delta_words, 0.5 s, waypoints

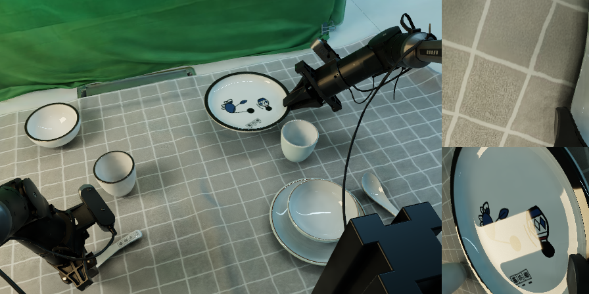R 151 591 608, -73 68 7, 68 73 -7, 9. L -229 635 266, 13 99 9, 60 -1 -80, 36. Camera 661, 0 77 63, 100 0 0

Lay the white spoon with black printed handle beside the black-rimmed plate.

R right 0 tipaway 0 close 9 L left 2 up 42 away 2 tipaway 0 close 36
